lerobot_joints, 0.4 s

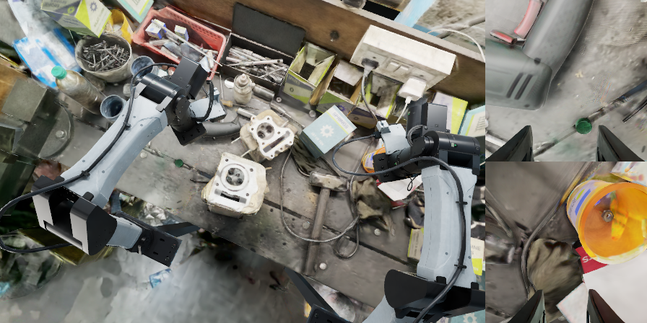R joints 15 132 131 -88 3 -20, 434 -203 136, 4 -5 -100, 58 -81 6, 29. L joints -3 99 83 -71 2 33, 325 288 134, 6 -3 -100, -60 -80 -1, 42. Camera 184 74 844, 17 8 -98, 42 -91 0
{"right_j1.pos": 15.1, "right_j2.pos": 131.5, "right_j3.pos": 130.8, "right_j4.pos": -87.9, "right_j5.pos": 3.0, "right_j6.pos": -20.4, "right_grip.pos": 30, "left_j1.pos": -3.3, "left_j2.pos": 98.7, "left_j3.pos": 83.0, "left_j4.pos": -70.9, "left_j5.pos": 1.6, "left_j6.pos": 33.5, "left_grip.pos": 43}

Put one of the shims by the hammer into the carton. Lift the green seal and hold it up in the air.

{"right_j1.pos": 17.8, "right_j2.pos": 123.7, "right_j3.pos": 122.4, "right_j4.pos": -85.4, "right_j5.pos": 3.5, "right_j6.pos": -6.2, "right_grip.pos": 29, "left_j1.pos": -0.2, "left_j2.pos": 90.4, "left_j3.pos": 70.1, "left_j4.pos": -67.0, "left_j5.pos": 1.6, "left_j6.pos": 45.6, "left_grip.pos": 42}
